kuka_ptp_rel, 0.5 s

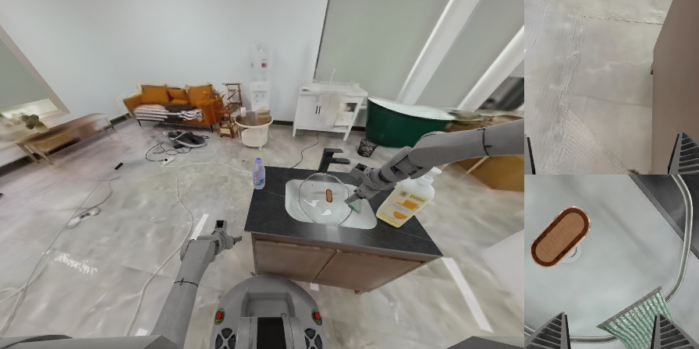R joints 74 -64 -160 -102 79 -32 0, 545 -418 58, 38 -2 -92, 61 -74 27, 72. L joints 66 0 1 -103 -1 56 -1, 447 212 -182, 51 -3 -86, -1 -100 3, 119. Base. Camera 52 26 640, 75 0 -66, 0 -100 0

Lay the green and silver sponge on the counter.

R: PTP_REL {A1 -0.59, A2 2.62, A3 -3.96, A4 5.33, A5 -33.81, A6 10.00, A7 17.89}
R: GRIP(119.8)
